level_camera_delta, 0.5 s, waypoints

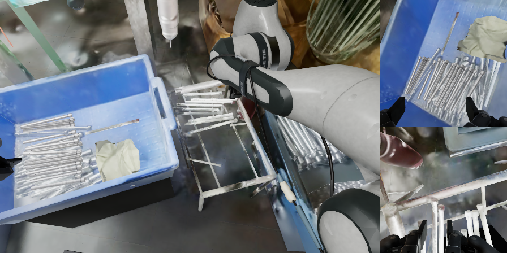R 147 696 474, -1 100 -1, -1 -1 -100, 32. L -400 500 200, 6 91 40, 59 29 -75, 89. Camera 745, 0 90 44, 100 0 0

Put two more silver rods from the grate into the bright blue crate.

R500546503501500500501 L500500500500500500499
